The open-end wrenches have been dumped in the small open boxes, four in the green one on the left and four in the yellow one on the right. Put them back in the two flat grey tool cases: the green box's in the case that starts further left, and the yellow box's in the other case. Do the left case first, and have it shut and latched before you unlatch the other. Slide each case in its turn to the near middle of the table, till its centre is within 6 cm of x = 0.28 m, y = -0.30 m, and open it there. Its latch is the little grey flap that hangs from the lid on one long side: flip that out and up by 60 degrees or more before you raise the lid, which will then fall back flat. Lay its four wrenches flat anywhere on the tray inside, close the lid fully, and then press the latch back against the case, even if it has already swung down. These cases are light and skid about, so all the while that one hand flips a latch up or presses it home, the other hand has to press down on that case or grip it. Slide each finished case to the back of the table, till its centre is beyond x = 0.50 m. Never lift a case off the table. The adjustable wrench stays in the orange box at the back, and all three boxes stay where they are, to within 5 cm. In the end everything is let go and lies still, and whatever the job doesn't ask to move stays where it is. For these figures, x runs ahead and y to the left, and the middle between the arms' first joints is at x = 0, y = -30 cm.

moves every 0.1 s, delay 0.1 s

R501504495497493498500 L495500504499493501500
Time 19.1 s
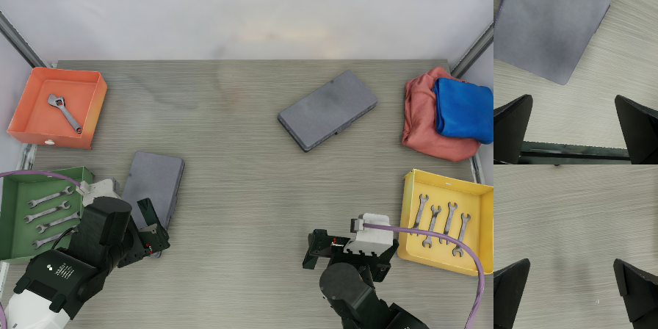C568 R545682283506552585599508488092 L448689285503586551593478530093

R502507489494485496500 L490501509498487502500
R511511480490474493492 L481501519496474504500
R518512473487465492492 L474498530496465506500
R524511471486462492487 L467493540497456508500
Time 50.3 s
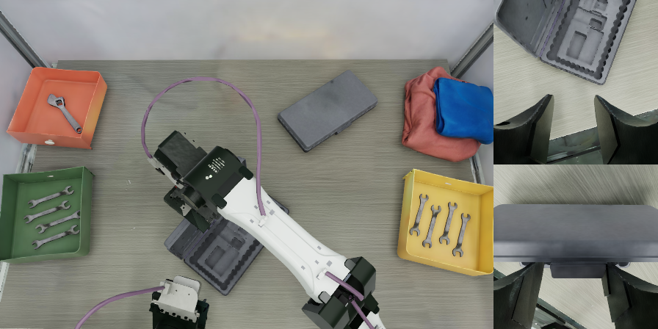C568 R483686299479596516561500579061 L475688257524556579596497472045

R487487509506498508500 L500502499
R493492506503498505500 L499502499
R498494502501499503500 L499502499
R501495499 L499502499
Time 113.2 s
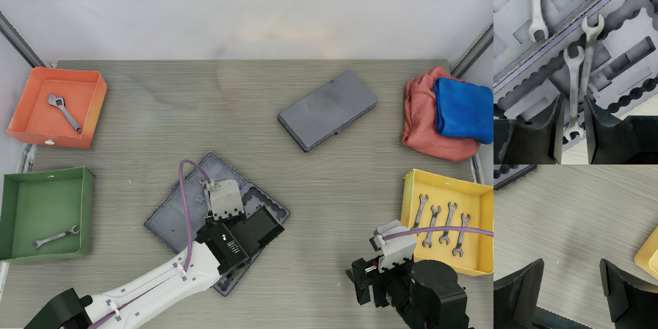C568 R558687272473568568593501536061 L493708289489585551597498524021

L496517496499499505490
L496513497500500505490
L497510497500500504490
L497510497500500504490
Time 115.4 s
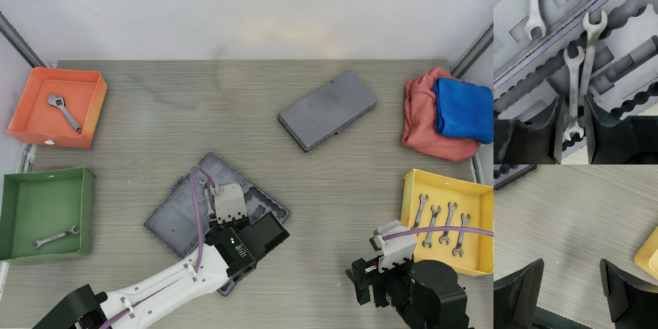C568 R558687272473568568593501536061 L493710290486583553597501525022

L497507496497500501510
L500504497
L500504497
L500504497
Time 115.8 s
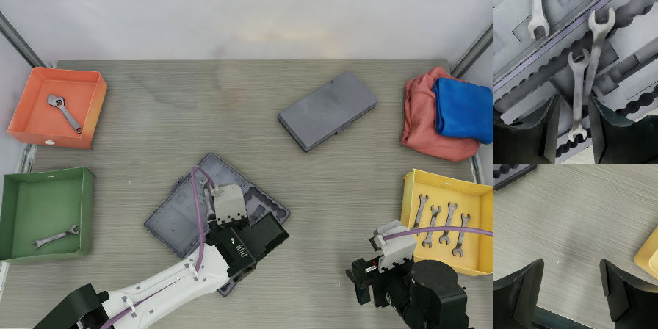C568 R558687272473568568593501536061 L492711289484583553597502525031

L500498497499500498500
L500492497500500497500
L498478496502503494500
L496464496504505491500
L473454495501517495500
L454445500499529499500
L435443507499538502500
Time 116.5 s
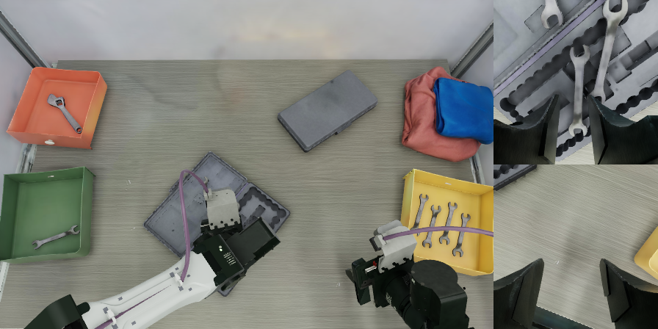C568 R558687272473568568593501536061 L485707285490586551599502515031

L425447512500543503500
L423460509502548502500
L424470505503553501500
L424477503505555499500
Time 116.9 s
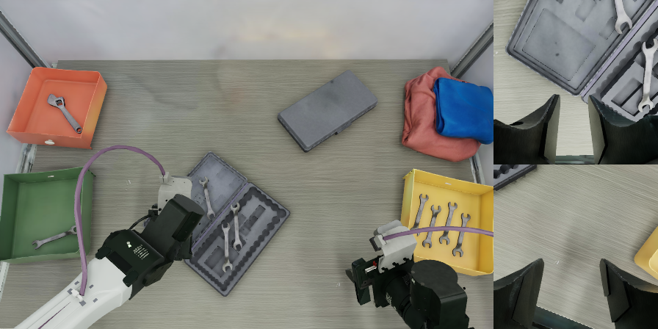C568 R558687272473568568593501536061 L457697286504589546598504483031

L425478505507557497500
L426480505508558497500
L425483501508559497500
L423484499507560497500
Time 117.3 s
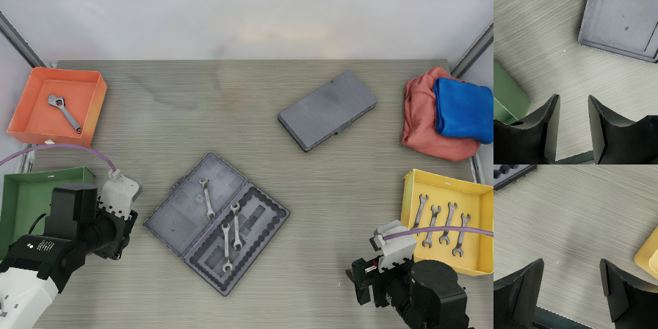C568 R558687272473568568593501536061 L429696287521590539586502449031

L418480502508560496500
L413478508511558496500
L407479509512557496500
L419492509512547497500
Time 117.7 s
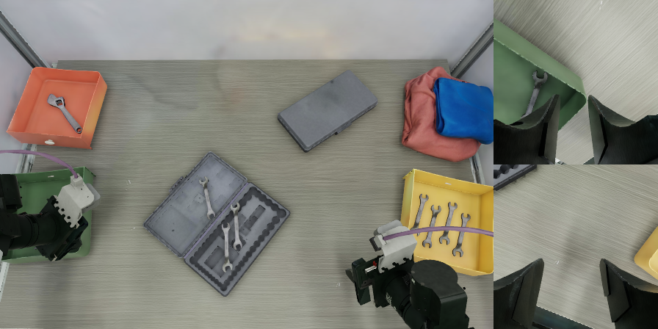C568 R558687272473568568593501536061 L404696289536590525562497421031

L433505508512536498500
L461518505511525498500
L491522502510517498500
L505512505509511498500
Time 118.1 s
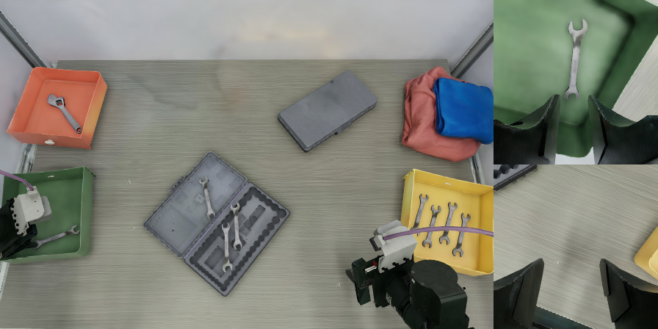C568 R558687272473568568593501536061 L385706289543588517541498409031

L505509505508506497500
L502501508508503498500
L502494510508502498500
L501489510508502499500
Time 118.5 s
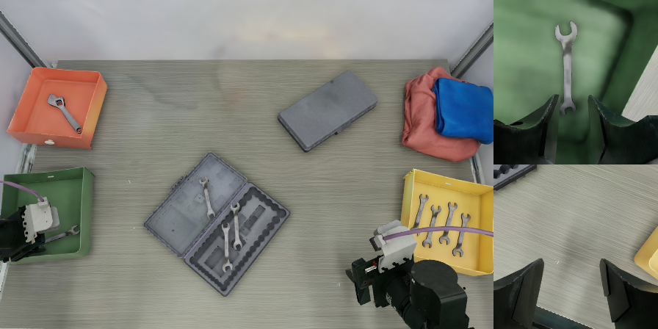C568 R558687272473568568593501536061 L386711288545588516536498407031

L502487509507501498500
L502487508507501498500
L503487508507501498500
L502488507506501498500
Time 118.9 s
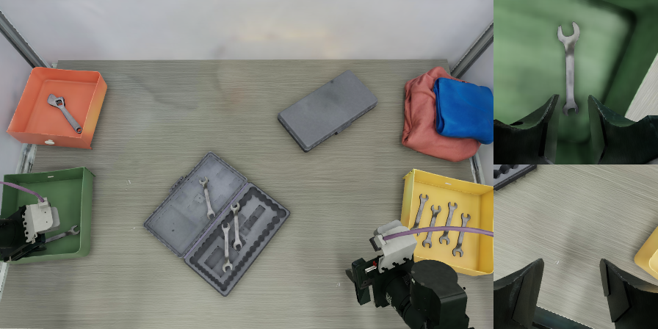C568 R558687272473568568593501536061 L387711289546587517535500407031

L501489505505500499500
L499489504503500500500
L498490502
L497492501
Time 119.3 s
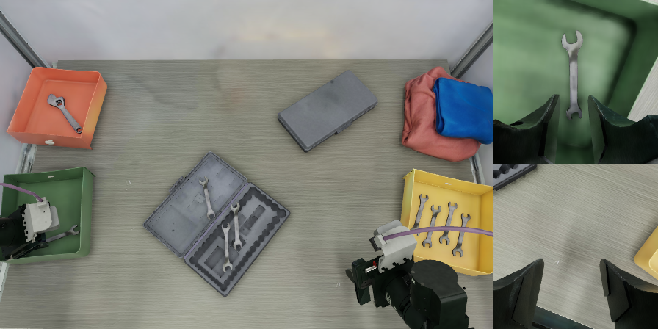C568 R558687272473568568593501536061 L388710290548586520535502406031

L497494501
L498497500
hold
hold
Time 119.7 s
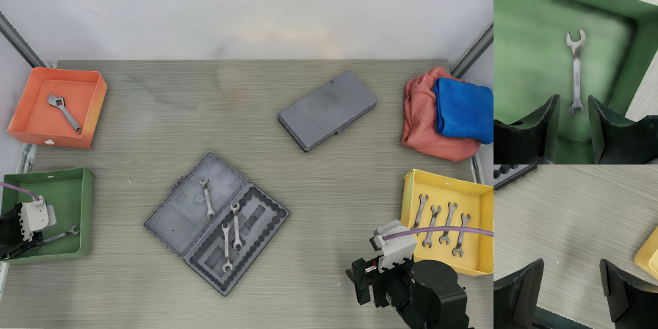C568 R558687272473568568593501536061 L387708290547586521535503406031

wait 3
L502504500
L504506501498501500500
L509512502497503498500
L514517503495505497500
L514522503494505496500
L514527503492505495500
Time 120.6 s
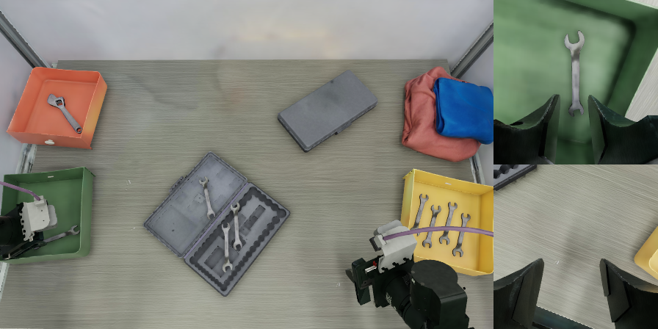C568 R558687272473568568593501536061 L389709291549585518533501406031

L509524502493503496500
L506519501495502497500
L504513500496501498500
L504511500497501499500
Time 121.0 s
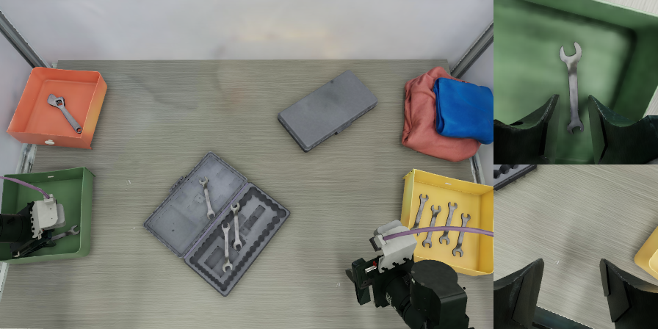C568 R558687272473568568593501536061 L390714291552584514532496405031

L504510501497501499500
L504511500497501499500
L504511500497501499500
L504510500497501499500
